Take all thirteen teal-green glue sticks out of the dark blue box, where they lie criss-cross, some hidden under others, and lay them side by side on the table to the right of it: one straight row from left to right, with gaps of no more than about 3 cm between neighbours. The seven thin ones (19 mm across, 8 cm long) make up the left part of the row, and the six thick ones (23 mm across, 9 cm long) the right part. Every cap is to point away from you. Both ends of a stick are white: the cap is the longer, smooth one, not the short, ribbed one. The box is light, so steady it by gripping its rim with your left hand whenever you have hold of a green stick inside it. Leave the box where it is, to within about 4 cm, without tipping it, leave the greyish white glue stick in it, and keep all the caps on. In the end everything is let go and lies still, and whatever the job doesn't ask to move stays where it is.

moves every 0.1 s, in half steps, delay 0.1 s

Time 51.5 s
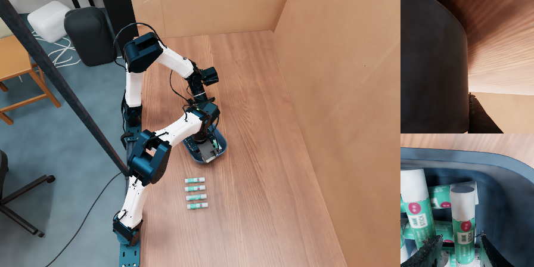C560 R501747376505600503417506444030 L510746409535566434581513557004

R501520490498498502495 L496510498
R501512490498498502495 L496510498
R501508490498498502490 L496508498
R501508490498498500490 L496510498
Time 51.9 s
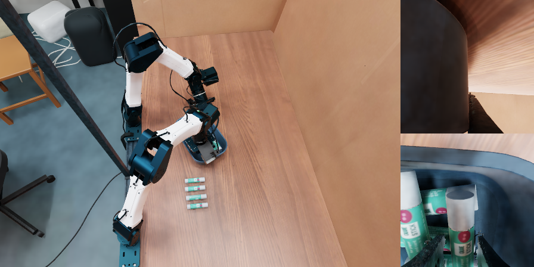C560 R501749376504600503417505444024 L510746409535566434581513557004

R501508490498498502490 L496510498
R501508490498498502491 L496510498
R501508492498498500495 L496510498
R501508490498498500495 L496510498
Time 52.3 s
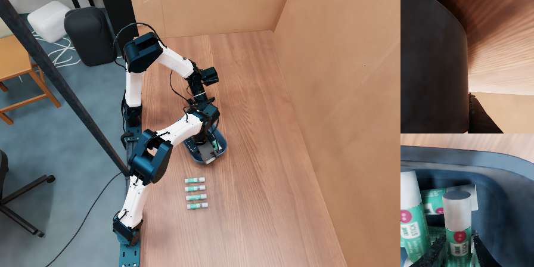C560 R501749376504600503417505444018 L510746409535566434581513557004

R506472499502498498495 L496510498
R512434505509498495505 L496510498
R513410507509498493500 L496510498
R515392511513498491500 L496510498
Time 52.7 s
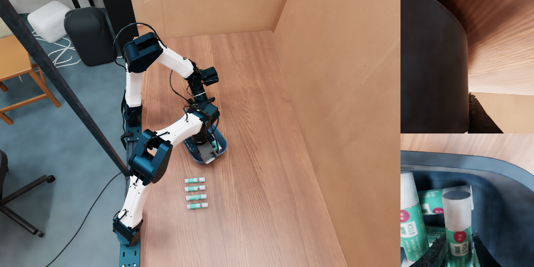C560 R500747376503600501417503444018 L510746409535566434581513557004

R509388473509484493500 L496510498
R502390434507470495500 L496510498
R501412390507446495500 L496510498
R504444350504428496500 L496510498
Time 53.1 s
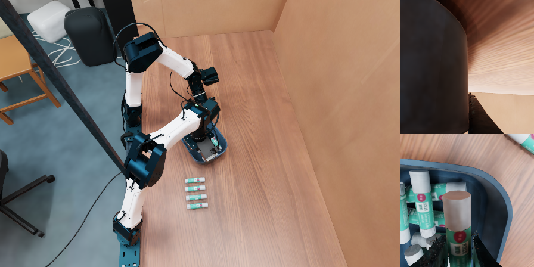C560 R499736370503600501422503437018 L510746409535566434581513557004

R503474327500416498500 L496508498
R500486331500406496500 L496510498
R496500335500400496500 L496510498
R496510337500398496500 L496510498
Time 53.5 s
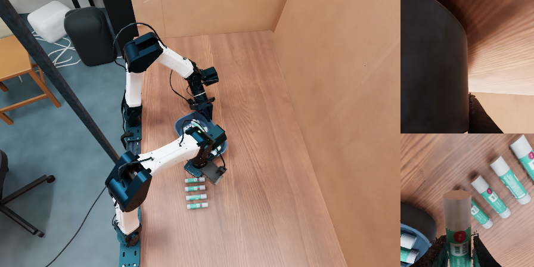C560 R499733341500600501448500415018 L510746409535566434581513557004

R496522337498398496500 L496508498
R493530339496396496500 L496510498
R491554381496412498500 L496508498
R490576421496426500500 L496508498
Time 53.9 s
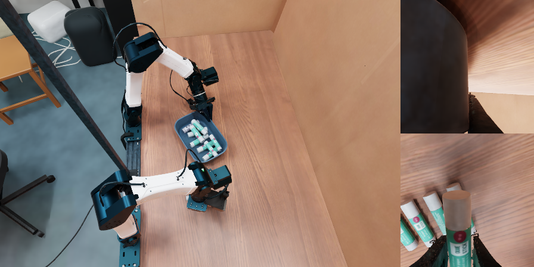C560 R499739314498600500486500401018 L510746409535566434581513557004

R488570463496450502500 L496508498
R485558487498470504500 L496508498
R492544495498486502500 L496508498
R494534499500492500500 L496508498
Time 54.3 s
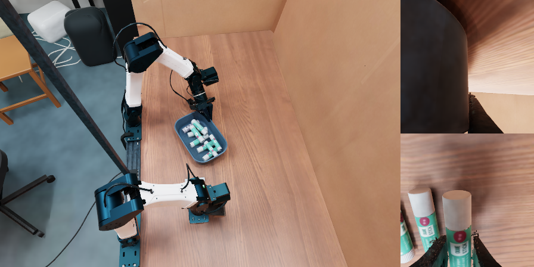C560 R498750308498600500510500400018 L510746409535566434581513557004

R492520497 L496508498
R492510495 L496508498
R494504495 L496508498
R496502496 L496508498
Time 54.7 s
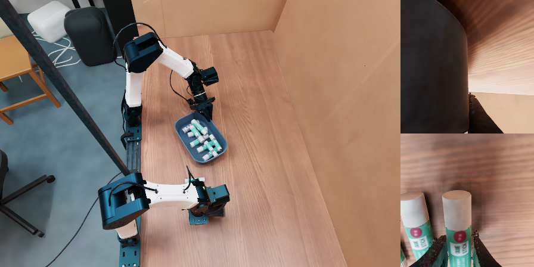C560 R498754308498600500510500401018 L510746409535566434581513557004

R496502496 L496508498
R496502496 L496508498
R496502496 L496508498
R496502496 L496508498
R496502496 L496508498
R496502496 L496508498
L496508498
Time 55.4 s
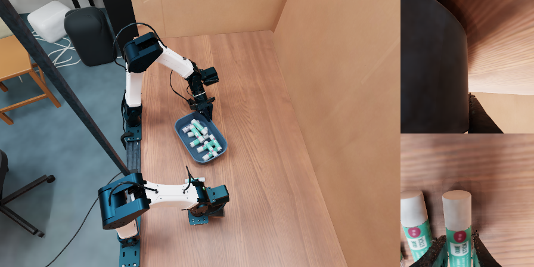C560 R497754308497600500512500401018 L510746409535566434581513557004

L496508498
R502496500 L496508498
L496508498
R502500500 L496508498
R502502500 L496508498
R500502500500500498514 L496508498
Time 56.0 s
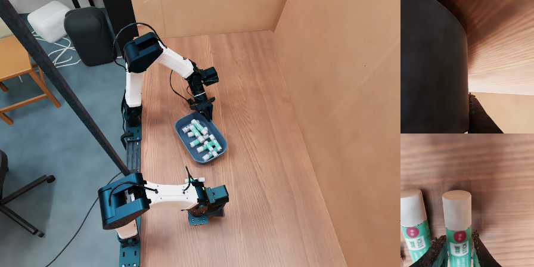C560 R497754308497600500512500401018 L510746409535566434581513557004

R500502500500500500508 L494508497
L494508497
L496508498
L496508498
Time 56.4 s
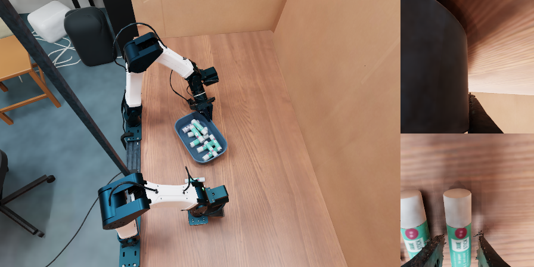C560 R497755308498600500512500401026 L510746409535566434581513557004

L496508498
L496508498
R514466503501502494500 L494508497
R525434506503502488500 L496508498
R529404511503502486500 L496508498
R531384515506504482500 L494508497
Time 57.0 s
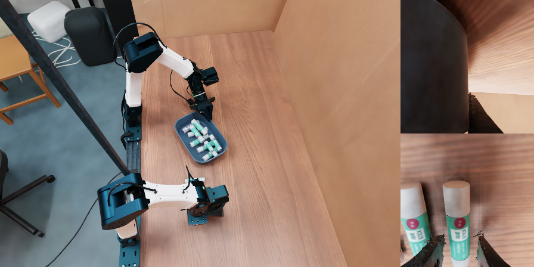C560 R497751308496600499512500401026 L510746409535566434581513557004

R528402561505526486504 L494508497
R528426609505546490500 L494508497
R530442650507568491500 L494508497
R529452657507584493500 L496508498
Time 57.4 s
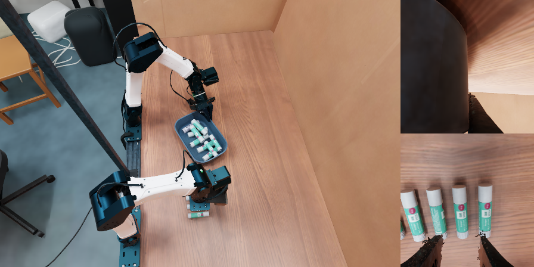C560 R500737319501600501505501400029 L510746409535566434581513557004

R527456659507596493500 L494508497
R529458661505600490500 L494508497
R531470658505600490500 L496508498
R529482654503598488500 L494508497
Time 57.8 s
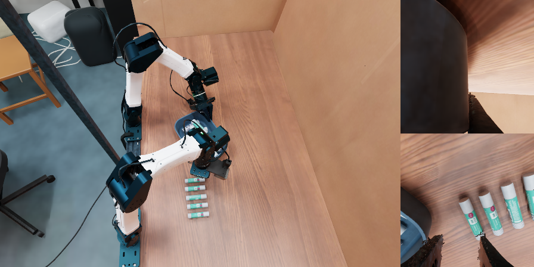C560 R503732348504600502468503405029 L510746409535566434581513557004

R528494647501598490500 L496508498
R526502645499596490500 L494508497
R522528607499578490500 L494508497
R518552568501560490500 L494508497
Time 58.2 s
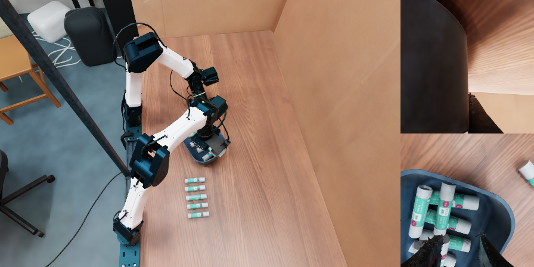C560 R506733374506600498433502426029 L510746409535566434581513557004

R514550525499538494500 L494508497
R515538511501524494500 L494508497
R512516505501514494500 L494508497
R504508498498508496500 L494508497
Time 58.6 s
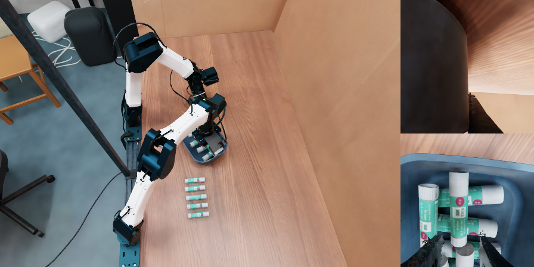C560 R508741380507600497421504439029 L510746409535566434581513557004

R501508492494506497500 L494508497
R501508494494504497500 L494508497
R501506494496504498500 L496508498
R501506494 L494508497
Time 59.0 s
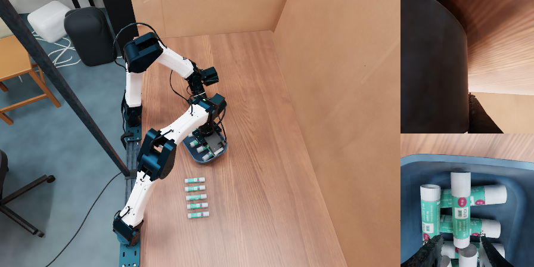C560 R508741380508600497420505441029 L510746409535566434581513557004

R501506494 L496508498
R500504496 L494508497
R500504496 L494508497
R502504496 L494508497
R502504496 L494508497
R500504496 L494508497
R502504496 L494508497
R502504496 L494508497
R500504496 L494508497
R500504496 L494508497
R502504496 L494508497
R504520496492504495500 L494508497
R506534497491506493500 L494508497
R509546493491506493500 L494508497
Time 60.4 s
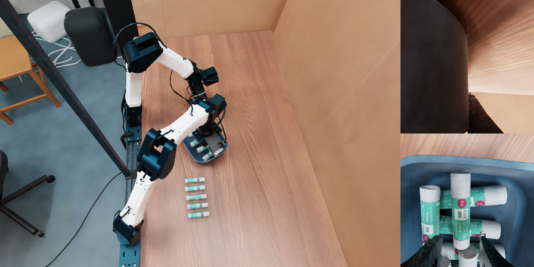C560 R509742380509600497419505441029 L510746409535566434581513557004

R505552488490504497500 L494508497
R501544488490504499500 L494508497
R501534490492504499500 L494508497
R503524490494504497495 L496508498
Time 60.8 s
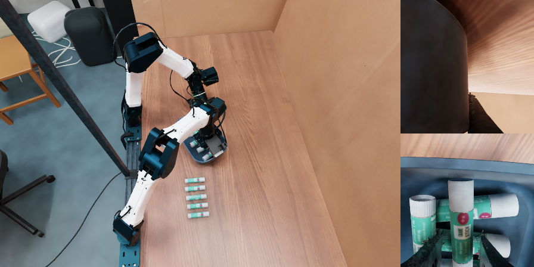C560 R509748380510599495419505442029 L510746409535566434581513557004

R503516490494504497495 L494508497
R501512490494504497490 L494508497
R501510492494504497490 L494508497
R501510492494504497490 L494508497
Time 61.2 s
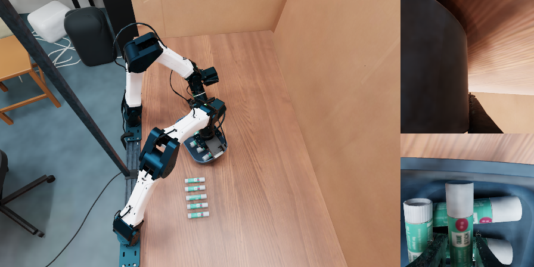C560 R510749379510599494419505442020 L510746409535566434581513557004

R501508492496504498491 L494508497
R501508492496502500495 L494508497
R501508492496502500495 L494508497
R504478498498502496495 L494508497
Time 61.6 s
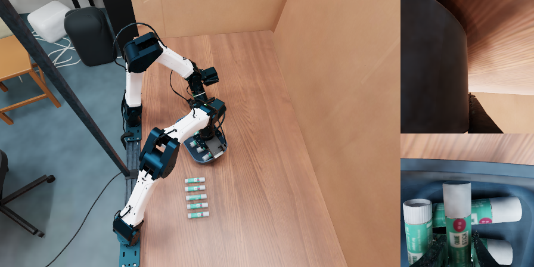C560 R510749379510599494419505442018 L510746409535566434581513557004

R510446505503502494505 L494508497
R511420507505502492500 L494508497
R513402509507502491500 L494508497
R504400474505490492500 L494508497
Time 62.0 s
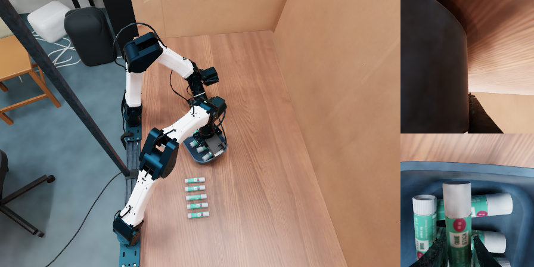C560 R509744379509599493419503442018 L510746409535566434581513557004

R496400439505478494500 L494508497
R485418388502458496500 L494508497
R486438352502444496500 L494508497
R484460334500434498500 L494508497
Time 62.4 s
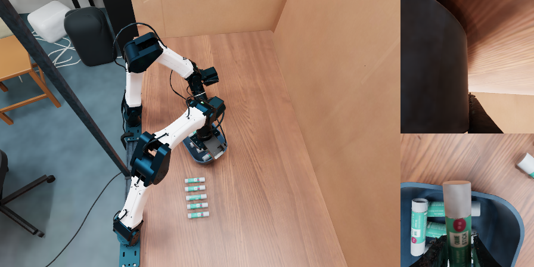C560 R507735368509599494426503432018 L510746409535566434581513557004

R478476331496426500500 L494508497
R473490337496422502500 L494508497
R473498341496420500500 L494508497
R473510343496418500500 L494508497
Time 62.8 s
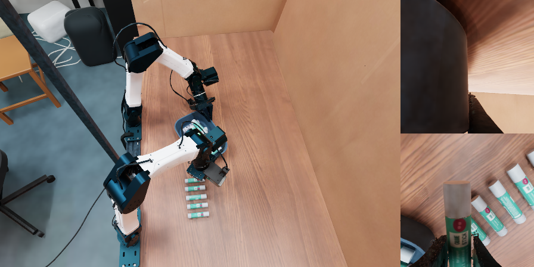C560 R504733341509600496446501416018 L510746409535566434581513557004

R473518345496416500500 L494508497
R473522345496416500500 L494508497
R472524349494414499500 L494508497
R476548391496426504500 L494508497
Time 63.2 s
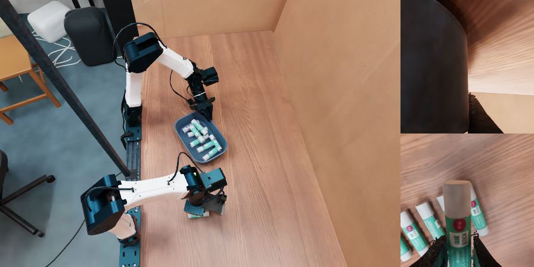C560 R499738309508600498480499402018 L510746409535566434581513557004

R480572434497436506500 L494508497
R482572476499456506500 L494508497
R482562498499474508500 L494508497
R491542511504486504500 L494508497
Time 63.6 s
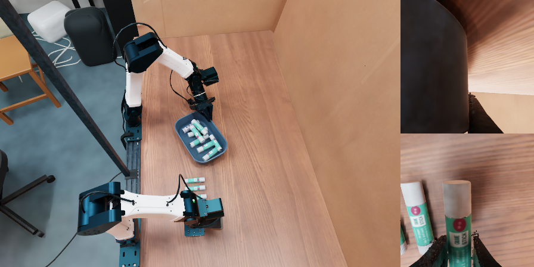C560 R497749297507600498507497400018 L510746409535566434581513557004

R496532516506492501500 L494508497
R495520512506494501500 L494508497
R493510509504496502500 L494508497
R493504507 L494508497
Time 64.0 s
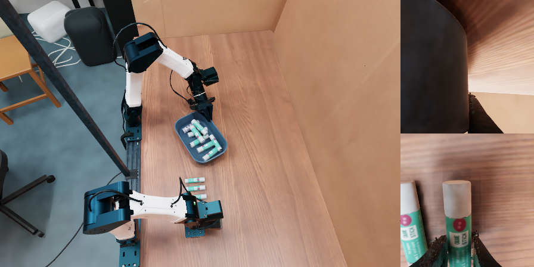C560 R497754298507600499511498401018 L510746409535566434581513557004

R495502508 L494508497
R495502508 L494508497
R495502508 L494508497
R495502508 L494508497
R495502508 L494508497
R495500508 L494508497
R497500506 L494508497
R498500504 L494508497
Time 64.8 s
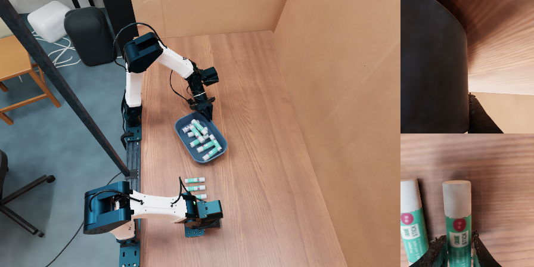C560 R496754298507600500512499401018 L510746409535566434581513557004

L494508497
L494508497
R498506502 L494508497
R498512502 L494508497
R498510502502500500514 L494508497
R498506502502500502508 L494508497
L494508497
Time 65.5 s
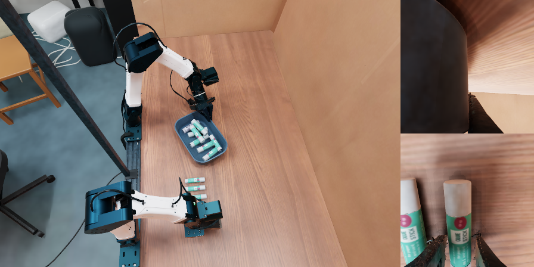C560 R496755298507600500512500401026 L510746409535566434581513557004

L494508497
L494508497
L494508497
L494508497
R514466505503500494500 L494508497
R525432508505500488500 L494508497
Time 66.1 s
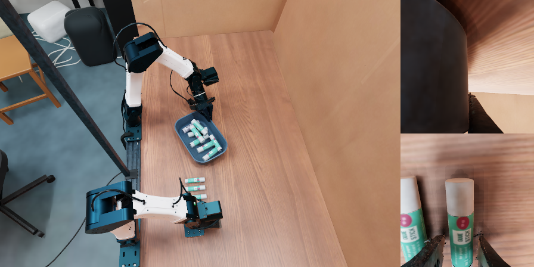C560 R496755299506600501512500401026 L510746409535566434581513557004

R529402513506496484500 L494508497
R534382517504490480500 L494508497
R536404566502458484504 L494508497
R539432612501426486500 L494508497
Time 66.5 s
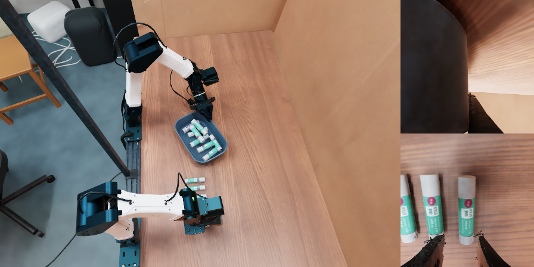C560 R497743301507600502516501401027 L510746409535566434581513557004

R543450643501404486500 L494508497
R538458648499396488500 L494508497
R538458652501390488500 L494508497
R539456654505388486500 L494508497
